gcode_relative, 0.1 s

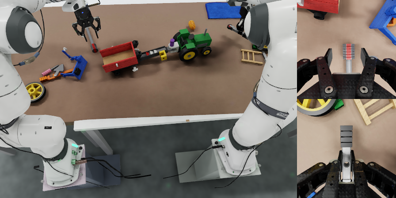R 572 -546 73, -10 -12 -99, -72 70 -1, 17. L 550 274 91, -36 -12 -93, -31 95 -1, 58. Camera -235 17 914, 44 -3 -90, -6 -100 0

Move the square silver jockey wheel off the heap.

T1 G91 G1 X1.6 Y1.0 Z-0.5 A0.1 B0.1 C-1.2 S0.0
T2 G91 G1 X0.0 Y0.0 Z0.0 A0.0 B0.0 C0.0 S58.4
